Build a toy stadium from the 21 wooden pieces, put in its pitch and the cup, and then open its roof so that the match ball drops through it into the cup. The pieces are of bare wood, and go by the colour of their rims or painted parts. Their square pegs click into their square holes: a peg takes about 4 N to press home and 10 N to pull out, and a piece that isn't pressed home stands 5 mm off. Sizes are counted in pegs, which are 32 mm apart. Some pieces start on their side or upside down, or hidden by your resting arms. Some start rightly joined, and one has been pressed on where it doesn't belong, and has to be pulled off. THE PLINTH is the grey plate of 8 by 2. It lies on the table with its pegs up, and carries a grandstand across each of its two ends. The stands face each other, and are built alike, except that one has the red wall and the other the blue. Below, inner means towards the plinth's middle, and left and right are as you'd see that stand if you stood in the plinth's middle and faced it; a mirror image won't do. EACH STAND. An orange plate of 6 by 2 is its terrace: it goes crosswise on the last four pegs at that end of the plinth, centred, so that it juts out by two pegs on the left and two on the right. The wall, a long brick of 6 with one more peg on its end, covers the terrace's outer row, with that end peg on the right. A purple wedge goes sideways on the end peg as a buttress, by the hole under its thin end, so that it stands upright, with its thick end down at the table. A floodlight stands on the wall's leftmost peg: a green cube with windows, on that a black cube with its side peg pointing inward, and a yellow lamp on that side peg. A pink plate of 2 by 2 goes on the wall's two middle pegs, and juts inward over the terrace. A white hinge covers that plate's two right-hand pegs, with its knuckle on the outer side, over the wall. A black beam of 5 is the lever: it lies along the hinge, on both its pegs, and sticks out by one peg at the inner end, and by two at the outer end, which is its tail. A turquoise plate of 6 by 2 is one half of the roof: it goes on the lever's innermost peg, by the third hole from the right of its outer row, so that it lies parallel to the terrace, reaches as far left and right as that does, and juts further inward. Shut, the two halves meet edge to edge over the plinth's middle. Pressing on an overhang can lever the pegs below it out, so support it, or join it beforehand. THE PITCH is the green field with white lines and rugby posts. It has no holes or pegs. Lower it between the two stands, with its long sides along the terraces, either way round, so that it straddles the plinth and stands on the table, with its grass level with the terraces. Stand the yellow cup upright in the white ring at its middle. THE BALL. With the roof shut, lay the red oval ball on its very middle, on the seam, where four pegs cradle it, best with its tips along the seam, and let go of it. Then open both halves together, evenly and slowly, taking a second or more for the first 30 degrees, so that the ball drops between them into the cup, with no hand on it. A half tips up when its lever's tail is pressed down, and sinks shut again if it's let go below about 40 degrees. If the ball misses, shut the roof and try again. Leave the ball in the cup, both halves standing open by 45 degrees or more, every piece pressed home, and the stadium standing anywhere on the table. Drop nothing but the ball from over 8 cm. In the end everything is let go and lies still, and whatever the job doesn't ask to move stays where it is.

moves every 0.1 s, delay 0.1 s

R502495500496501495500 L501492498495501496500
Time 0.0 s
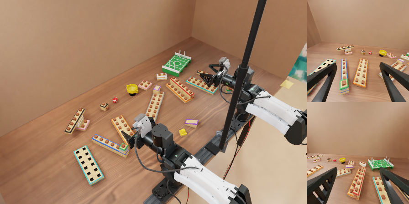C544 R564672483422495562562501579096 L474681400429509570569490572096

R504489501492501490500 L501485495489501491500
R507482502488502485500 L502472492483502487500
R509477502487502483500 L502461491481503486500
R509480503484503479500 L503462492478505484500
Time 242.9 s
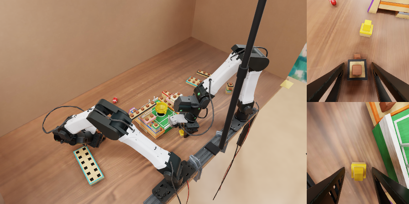C544 R536725424473596493468498595061 L432727419536570561586501449058

R501502501 L499498501
L499498501
L499498500
L499498500
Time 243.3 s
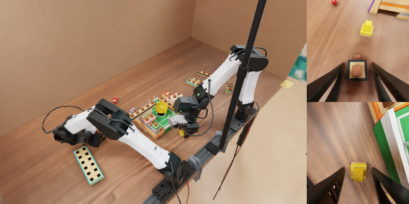C544 R536726425474596493468498595061 L432727420536570561586500449058

L498498500
L498498500
R500500500500501500460 L498498500500500501460
R500500500500500500460 L498498500500500501460
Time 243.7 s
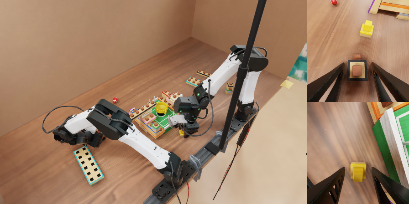C544 R536726425474596494469498595050 L432727420536570561586500449048

R500500500500500500480 L498498500500500501481
R500500500500500500489 L498498500500500501488
R500500500500500500489 L498498500500500501488
R500500500500500500489 L498498500500500501488
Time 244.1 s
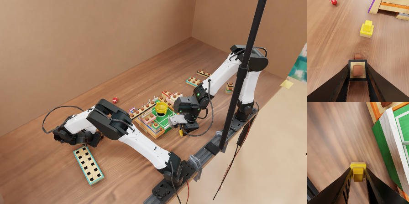C544 R536726425474596494469498595031 L432727420536570561586500449031

L498498500
L498498500
R495478499499500503490 L495481502501500502490
R491456499498500506490 L492463503501500504490
R509446504492504505490 L503450505502498503490
R523444508486508505490 L514442508503496502490
R514443505475514505490 L528436513505495501490
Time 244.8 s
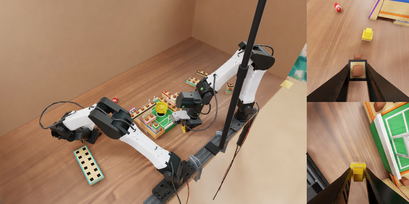C544 R540716426474596493471499596031 L431718420534571562587502450031

R498444499466518505490 L538437516507493499490
R478446495459519504490 L546443516509492497490
R466443492456519503490 L551445514510492495490
R455436496455518506490 L557450510510492492490
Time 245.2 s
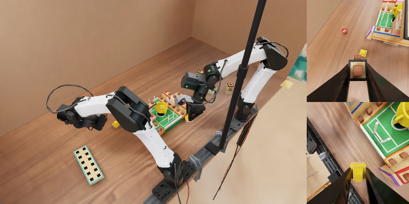C544 R540702430468590472492527596031 L441698426527567569589510455031

R451435500454516507490 L561453508511493491490
R448433508456514508490 L565461503511494489490
R446432513458512509490 L567466500511495488490
R444434519461509510490 L564475497510497487490
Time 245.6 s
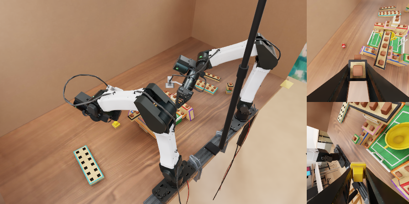C544 R524687434454571447508563577031 L460682429524557578591515462031

R445436522463507510490 L560481495509498487490
R442444521467504509490 L550490494507499487490
R440450518470502508490 L544496493505499488490
R444465500476499505490 L528501495503499490490
